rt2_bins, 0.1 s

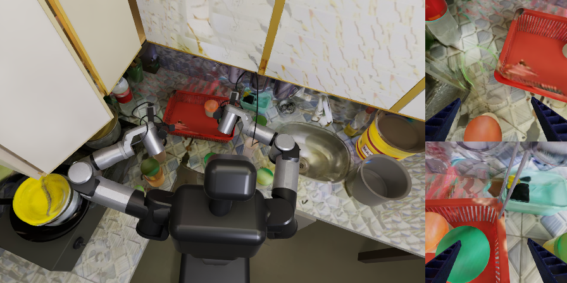R 613 -67 132, 74 -12 -66, -14 -99 2, 95. L 433 306 207, 67 13 -73, 20 -98 0, 102. Camera -193 20 1269, 47 1 -88, 5 -100 1

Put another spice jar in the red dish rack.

0 120 92 123 132 136 85 23 128 128 128 128 128 128 0
